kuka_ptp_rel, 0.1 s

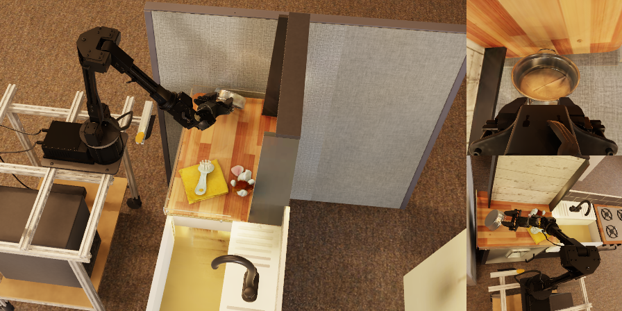R joints -2 7 44 84 58 44, 282 131 105, 29 82 -48, -95 30 -7, 36. Camera 449 -798 1209, -8 57 -82, 99 15 0

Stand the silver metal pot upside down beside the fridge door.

PTP_REL {A1 -1.42, A2 1.95, A3 0.55, A4 0.70, A5 0.69, A6 -3.31}
GRIP(0.0)
